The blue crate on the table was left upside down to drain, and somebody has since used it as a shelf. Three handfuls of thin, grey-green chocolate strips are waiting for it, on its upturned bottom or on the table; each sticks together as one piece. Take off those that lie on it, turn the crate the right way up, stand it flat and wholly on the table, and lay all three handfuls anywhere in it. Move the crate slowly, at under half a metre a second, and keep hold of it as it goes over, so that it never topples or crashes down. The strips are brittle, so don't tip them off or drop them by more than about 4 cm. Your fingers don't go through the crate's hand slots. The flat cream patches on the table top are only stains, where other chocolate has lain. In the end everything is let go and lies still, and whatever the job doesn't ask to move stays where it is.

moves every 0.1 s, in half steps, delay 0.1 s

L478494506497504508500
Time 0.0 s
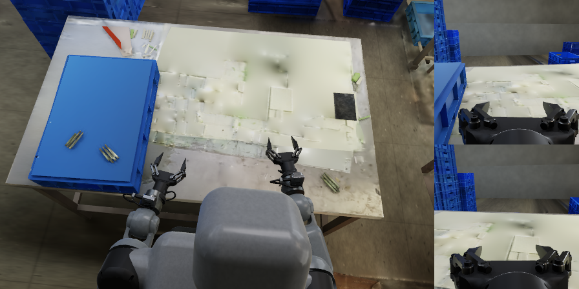C565 R564784396493524597600499508090e589777234 L464783375527521594596498472089e422767220

L456486513494508515500
L436472520493510520500
L432468522492510521500e414484544
L439470520495508521500e419480540
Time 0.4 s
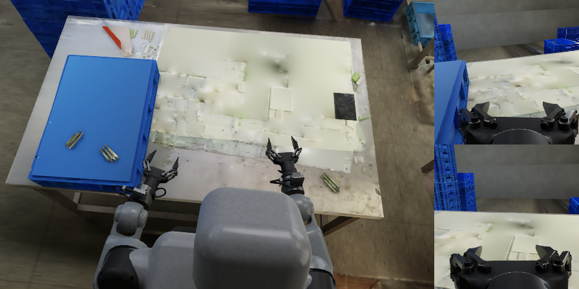C565 R564784396493524597600499508090e589777234 L455781377530530590594506466089e413766224

L440474521495510521500
L436480520492512521500
L427478526492510521500
L428484524492510521500e412444547
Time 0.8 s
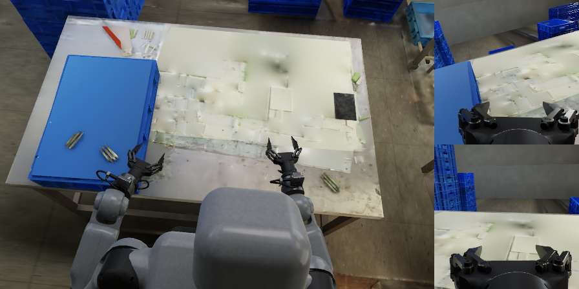C565 R564784396493524597600499508090e589777234 L443777380533540586589517458089e397760233

L425486525491510523500e407430546
L425492522490510525500
L426494523491510523500
L425498525489510522500
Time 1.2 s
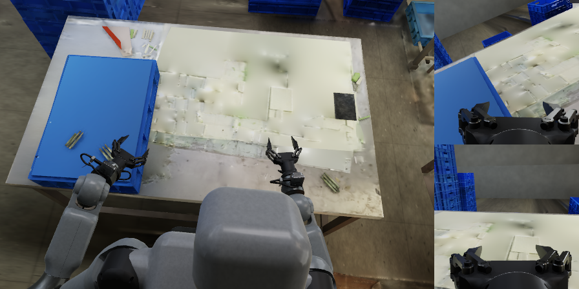C565 R564784396493524597600499508090e589777234 L430775385533550580582527450089e381748243

L424500524489510522500e439414540
L422498525491510523500e442408539
L424500524491510523500
L424500524489508522500
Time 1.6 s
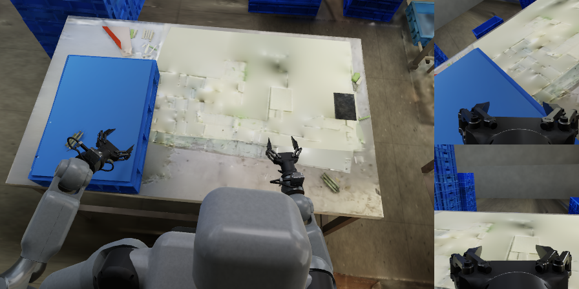C565 R564784396493524597600499508090e589777234 L416774389530561573572535441089e370733251

L424498524489510522500
L424496524491510523500
L424498524492510521500
L426498523490510520500e482442541
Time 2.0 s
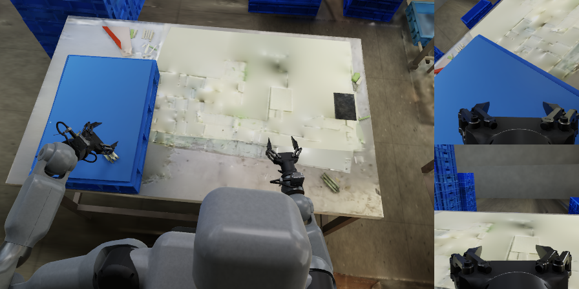C565 R564784396493524597600499508090e589777234 L401774394526570566561541433089e365722259

L422498525489510522500e485442544
L425498525491510523500
L424500524489508522500
L424502524489510522500
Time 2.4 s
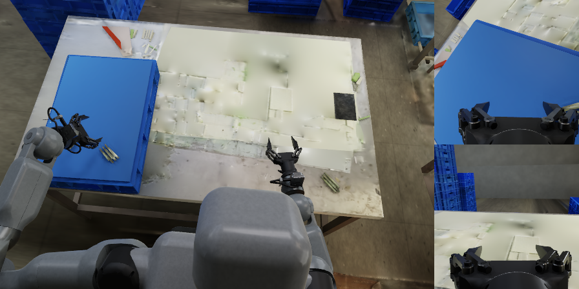C565 R564784396493524597600499508090e589777234 L387774398520578559549545425089e362712267

L425502525491510523500
L423508521489508522495
L424510519489510522495
L424510519489510522500
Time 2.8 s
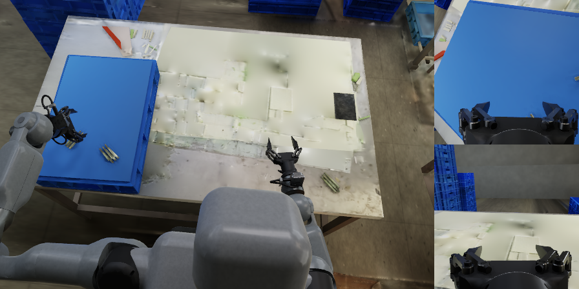C565 R564784396493524597600499508090e589777234 L373774403511584552535546418087e362703277

L424512519489510522495
L424512519489510522500
L424512519489508522500
L424512519489508522495
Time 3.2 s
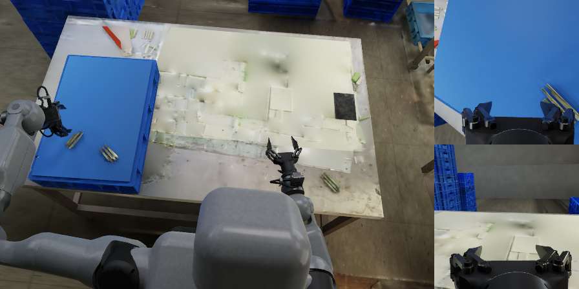C565 R564784396493524597600499508090e589777234 L359776407502589546521544413082e364695287

L421510520488510523500
L423510518489510522500
L424510519489510522500
L421514520488510523500
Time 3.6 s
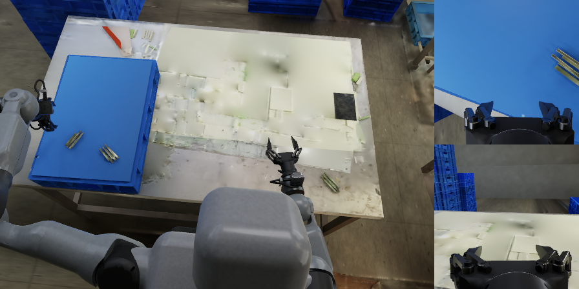C565 R564784396493524597600499508090e589777234 L345777412492592539507540409078e367688298

L424512519491510523500
L425520518491510523495
L425530518488510523495
L438530517489508522500
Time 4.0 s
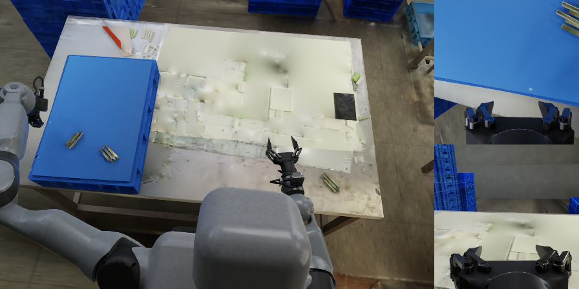C565 R564784396493524597600499508090e589777234 L332781416480592534493533406075e373687309

L445538514490506520500
L455546512493508517500
L466542510493506513500
L478536504496502509500
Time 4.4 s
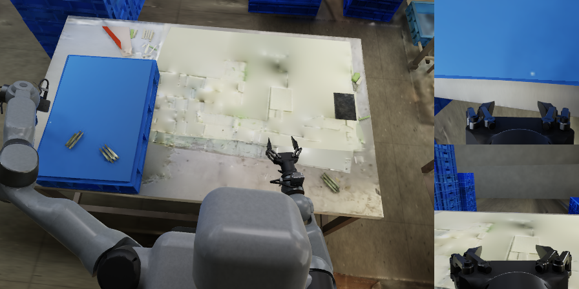C565 R564784396493524597600499508090e589777234 L323788420471591530484526405073e379690320

L488532506498502506500
L495532504
L493526503498502503500
L496516502
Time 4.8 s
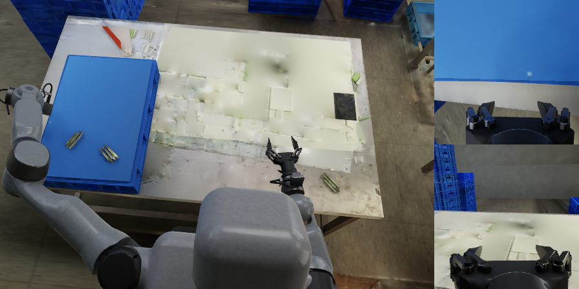C565 R564784396493524597600499508090e589777234 L320795420468590529482524405073e382695324

L502512504
L502512504
L503514502
L503514502
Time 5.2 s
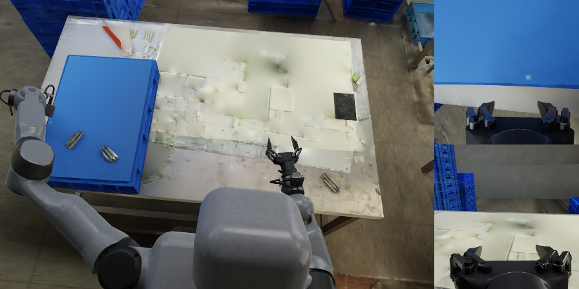C565 R564784396493524597600499508090e589777234 L320798421467590528481523405073e383697326

L503516502
L502510504
hold
hold
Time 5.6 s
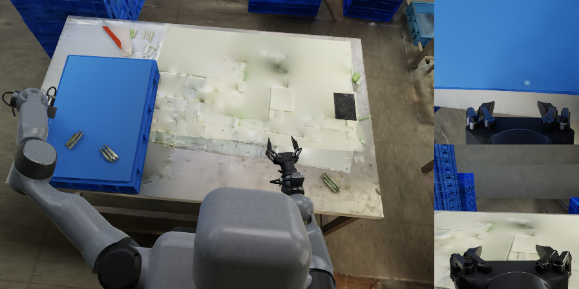C565 R564784396493524597600499508090e589777234 L320800421467590528481523405073e383698327

hold
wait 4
L507500500
L513500499
L529500501
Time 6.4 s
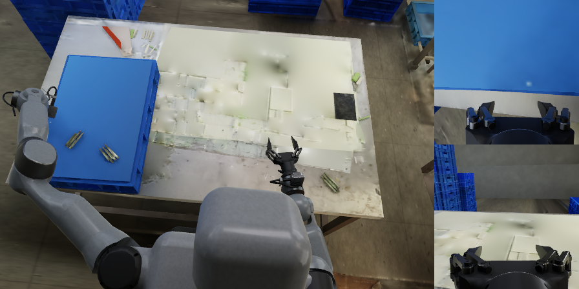C565 R564784396493524597600499508090e589777234 L321800421467590529481523405073e383698327

L538500498
L559502501500500497500
L572502503
L559506503
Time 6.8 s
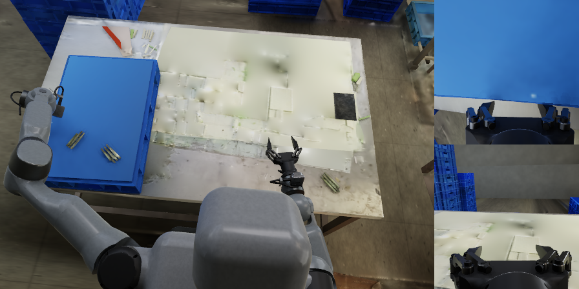C565 R564784396493524597600499508090e589777234 L328799421466590529483524405073e382694325

L565508505499504494500
L569502503
L580502506499502494500
L586504508497504493500
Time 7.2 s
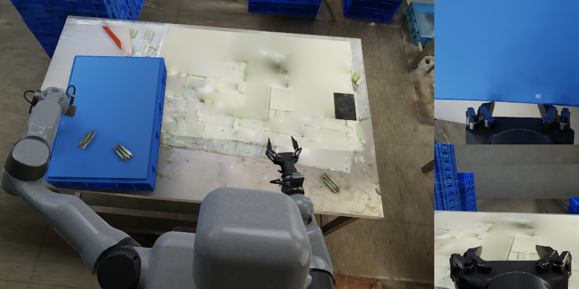C565 R564784396493524597600499508090e589777234 L339800422468590529483524405073e382692324

L586504508496504495500
L589504507499504494500
Re510496503 L590506506499504494500
Re512496501 L588506505499502494500
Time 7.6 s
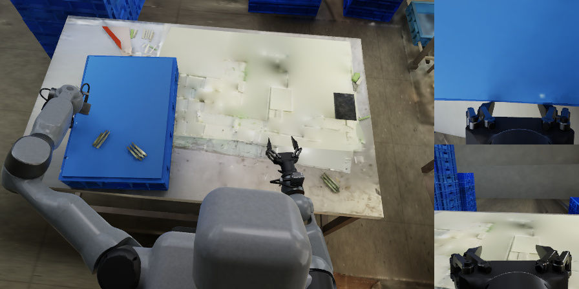C565 R564784396493524597600499508090e590777234 L353800424470591529483525405073e383689325

L587504506
L588504505498504496500
L588502505496504495500
L586502503497502493500
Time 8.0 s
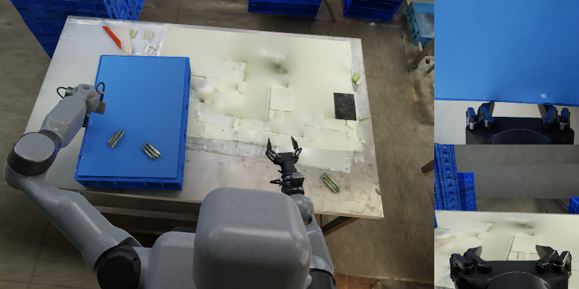C565 R564784396493524597600499508090e591776234 L368800425472592529483525405073e385688328

L585504505
L584502504
L584502504498502496500
L585504502499504494500
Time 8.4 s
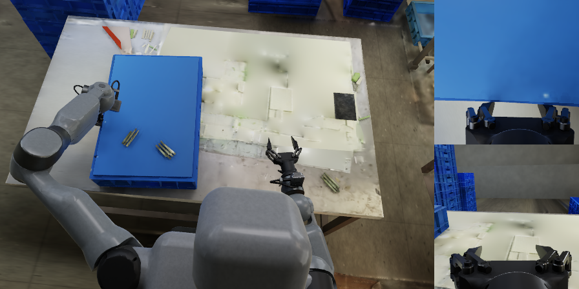C565 R564784396493524597600499508090e591776234 L383800427473592528484525404073e389687331

L582506503499502494500
L580506502
R494498498498498499500 L585504502498502496500
R487496498497496498500 L586504501498504496500
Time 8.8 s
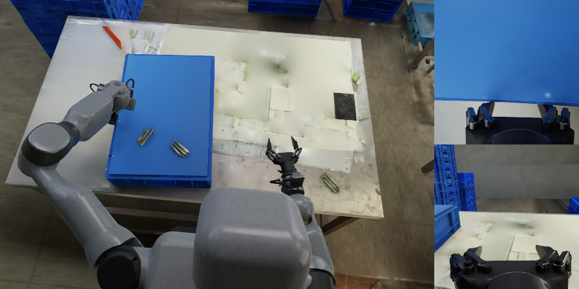C565 R564784396492524597600499508090e591776234 L397800428476593529485525405073e393686335

R482492497497494498500 L582506500498504496500
R481490496496492499500e525492510 L582506500496502495500e536492526
R479490495496492499500e529490511 L582506500e538492525
R485490497498494496500 L563502501
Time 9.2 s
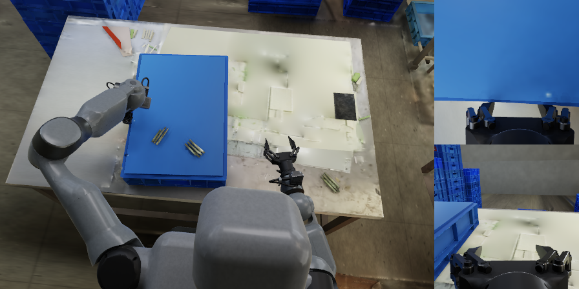C565 R561783395489527596599498512090e593775235 L412800429478594528485525404073e398686339

R478490496495492496500 L552502500500502497500
R470488493492490497500 L553504499
R460478493494486495500 L547504500
R456478493492484494500e544482535 L538504498
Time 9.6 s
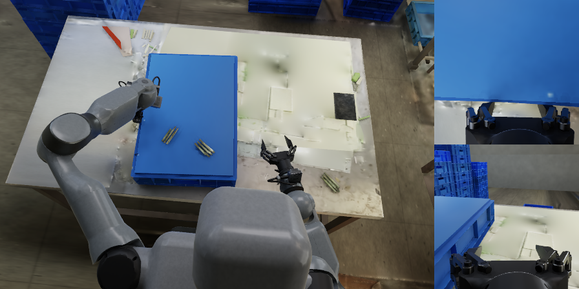C565 R556782394484532593598497518090e598774238 L422800430479594528485525404073e403686342

R454480492489484495500e554478542 L517490493499496492500
R455480490490484493500 L511478488501490486500
R455482490493484493500 L509460484504484478500e466474473
R454486489492484494500e543476546 L509450484504480474500e461470465
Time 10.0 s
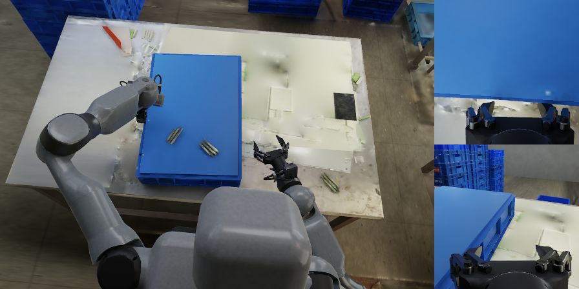C565 R547779392475540588596495529090e605771245 L426798429485595527492526404073e401685340

R454488489491484496500e567456558 L512448479506480472500
R458490489491482491500 L515452476506478472500
R458494489491482491500 L527460470504476471500
R457496488490484493500e565432574 L535466466505476469500
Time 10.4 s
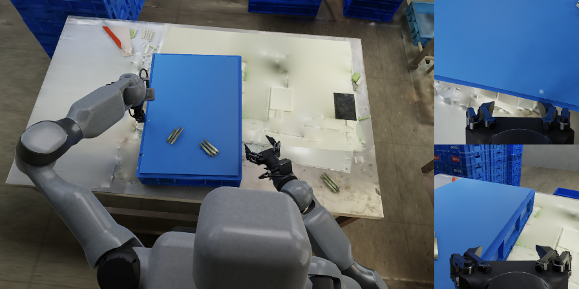C565 R537778389467547582592495540090e615764256 L428789424499596529513529405073e391682332

R458498487491484491493e561430576 L541472461505478469500
R459498488493484490493 L542476456505478469500e460496453
R458500489491484491493 L546478457504478471500e466492455
R455498487490484493500e529440573 L537482455504478474500
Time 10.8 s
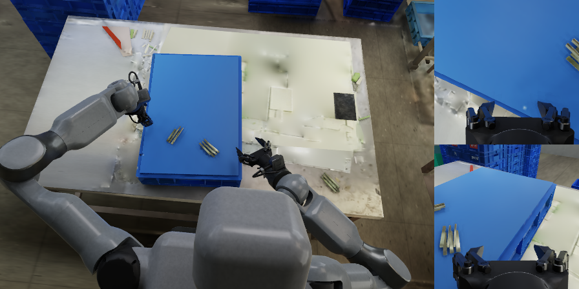C565 R528779386460554574586495550084e625753269 L437783417515593534536527411073e382684323

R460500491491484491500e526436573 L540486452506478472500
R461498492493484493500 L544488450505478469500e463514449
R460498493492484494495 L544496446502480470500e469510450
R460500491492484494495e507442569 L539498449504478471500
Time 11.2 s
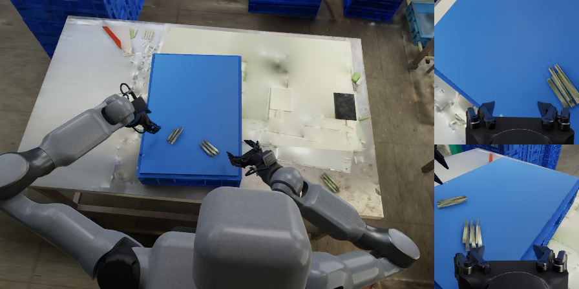C565 R519780383454561565580497560081e628742282 L444780409528587541556520420073e375687313

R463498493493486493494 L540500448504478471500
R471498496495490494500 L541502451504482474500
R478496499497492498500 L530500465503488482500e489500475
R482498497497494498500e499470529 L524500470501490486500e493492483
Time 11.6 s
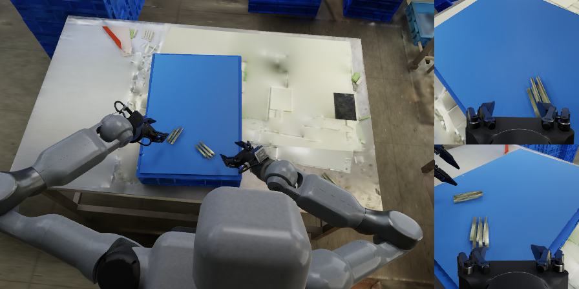C565 R512780381451566557575497567076e629734293 L451780401537579549571511430073e369692303

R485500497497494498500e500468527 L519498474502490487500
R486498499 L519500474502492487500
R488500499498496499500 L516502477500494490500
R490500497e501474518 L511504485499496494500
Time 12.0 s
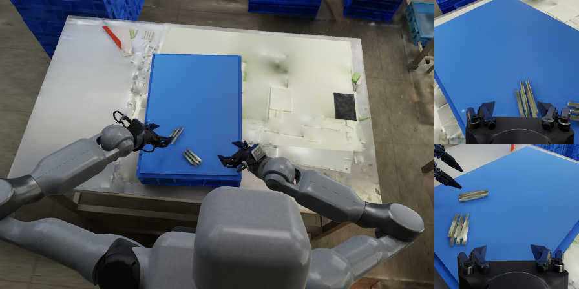C565 R510780380450568554572498569075e629729297 L455779397540575553576505435073e367692300

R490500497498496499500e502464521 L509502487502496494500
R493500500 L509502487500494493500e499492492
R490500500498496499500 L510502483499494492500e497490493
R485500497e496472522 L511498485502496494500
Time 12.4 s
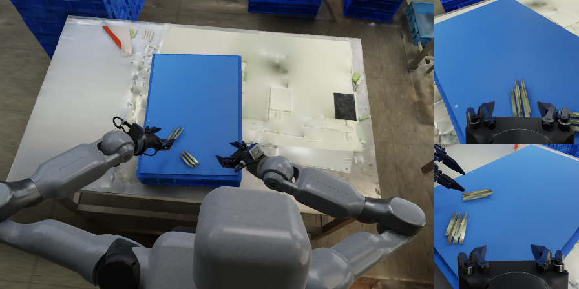C565 R508780379450569552571498570075e629725300 L457780394542573555579501438073e367692298

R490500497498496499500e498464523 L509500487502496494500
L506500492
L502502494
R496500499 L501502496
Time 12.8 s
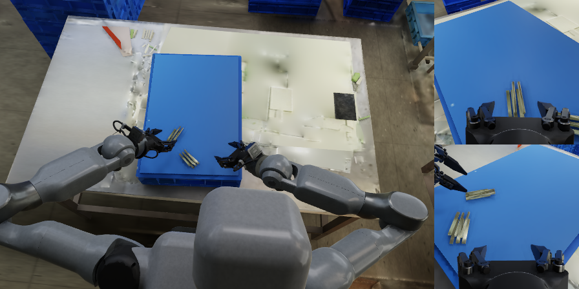C565 R507781379449570551570498572075e628721303 L458779393542571557580500440073e366692297

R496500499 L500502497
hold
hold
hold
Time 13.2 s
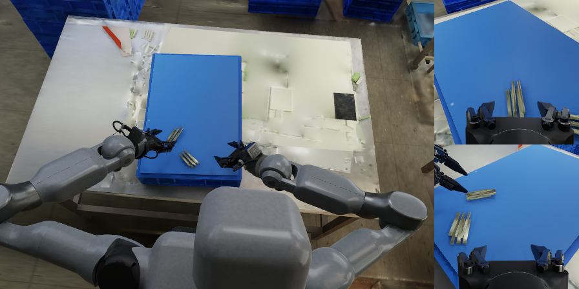C565 R506781379449570551570498572075e628721304 L458779393542571556580500440073e366692297

hold
R479500488
R459500478
R437500464498498499500e467496553
R428502460e458490561
R439496468
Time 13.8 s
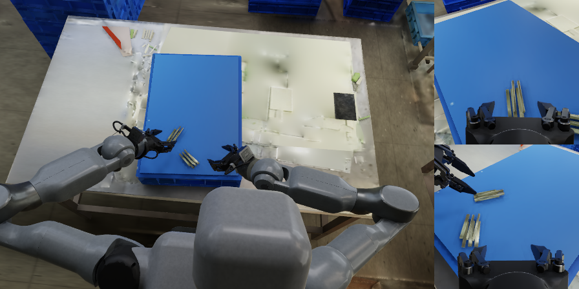C565 R499781375450570551571499571075e624722309 L458780393543571556580499440073e366692297

R436498469
R434502469498498499500e448492558
R442504468e457478553 Le504488505
R452510488 L507512507e511480523
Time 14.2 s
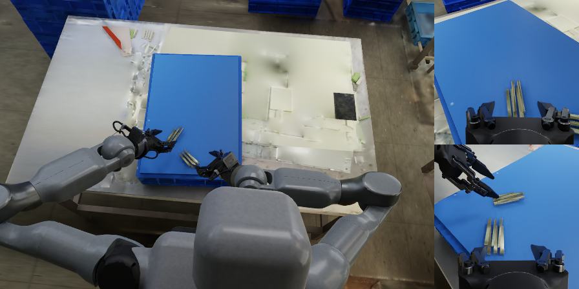C565 R487781369450571550570499571075e615722320 L458780393543571556580499440073e367692297

R455520504 L511522515500498500500
R455534514 L511538525
R463544520e459496532 L514548528499494502500
R473542520e467488528 L513544527
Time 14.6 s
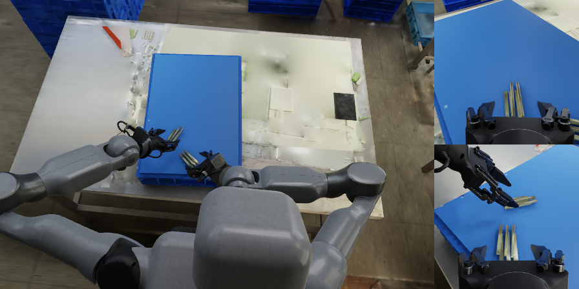C565 R479786371450571550570499572075e607722327 L461784396542570557581499441073e370689304

R480530520 L511534523
R488514513501498498460 L501518516499498502460
R495506504500498500460 L499506509500498500460
R500502500500500500460 L498500503502498501460
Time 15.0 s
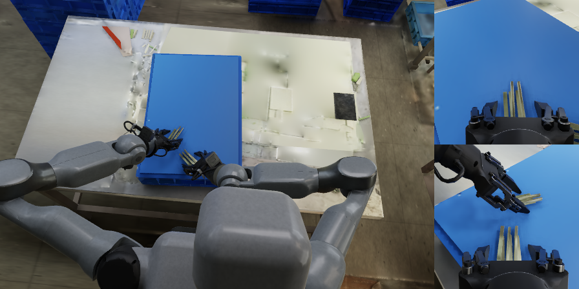C565 R475790374450571549569499572056e603721330 L463790399541571557582499442053e374689312

R503502500500500500472 L498502503502498501475
R503502500500500500482 L500502500500500500486
R503502500500500500483 L500502500500500500488
R503502500500502500483 L497500500500500500488
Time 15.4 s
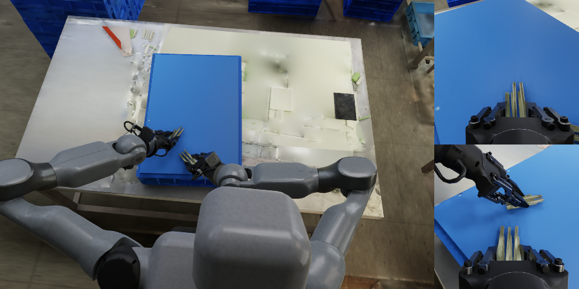C565 R475790374449571549569499572037e603721330 L463790399541571558582499443031e374689312

L497500500500500500488
R500476493 L498476496
R498452489 L497450490
R496430492e502452511 L503432490
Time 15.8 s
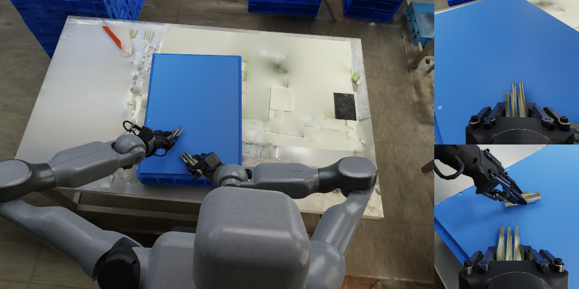C565 R476789372450572549570499572037e603720330 L462788399540571557582499443031e373688310

R496426495e502444511 L504430491
R498450499 L504456495
R496476502 L504480501
R499494502 L503496500
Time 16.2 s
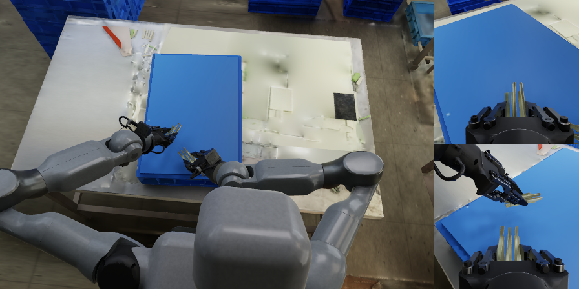C565 R475779371450571549569499572037e603713332 L462778397541571558582499443031e370687305

R499496502 L503496500
R499496502 L503496500
R499496502 L503496500
R499496502
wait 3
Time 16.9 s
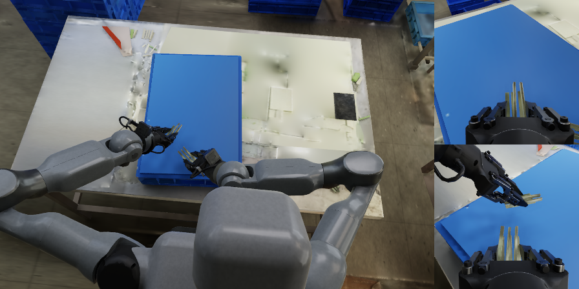C565 R475778371450571550570499572037e604713331 L463778397541571558582499443031e370688303

hold
R524502490500494500490 L474504488
R549504484500490500490 L450506476
R572510483501492498490 L436512466
R576510484501492498490e572464441 L439510465
R576510481498492499490e569460436 L437510467
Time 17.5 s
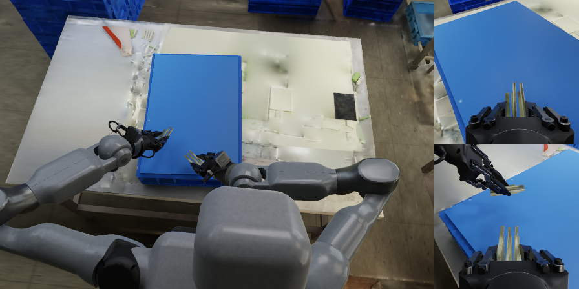C565 R483779367446570546564499577037e613710324 L453779393541571558582500443031e365693292

R578506488500492497490 L437510467
R578508485501492498490 L437510467
R579510483500492500490 L437510467
R562510486 L454506479
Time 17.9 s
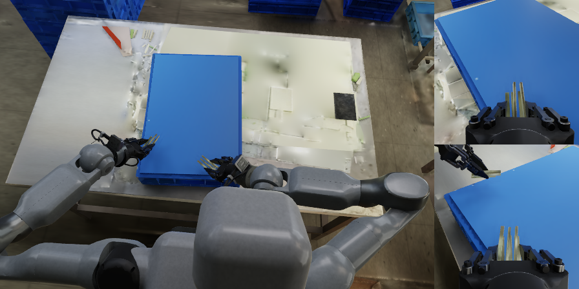C565 R496780363442570541557498582037e625705311 L440781386541571557582500442031e362705274

R563508489498496499490e537472438 L452504480
R564506480500490500490e540470428 L442506475500502500490
R579508486501490498490 L431514469
R560506492 L450510481
